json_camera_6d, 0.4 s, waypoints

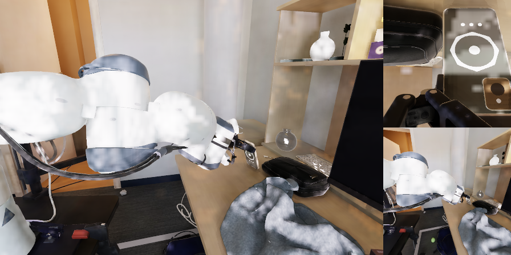R 260 94 889, 76 35 54, -48 -27 84, 74. Camera 471, 0 -95 -30
{"arm": {"position": [0.260, 0.094, 0.889], "rotation": [-0.437, 0.899, 0.042, -0.475, -0.270, 0.837], "gripper": 0.074}}

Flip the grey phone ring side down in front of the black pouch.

{"arm": {"position": [0.220, 0.128, 0.875], "rotation": [-0.472, 0.882, 0.006, -0.477, -0.261, 0.839], "gripper": 0.033}}
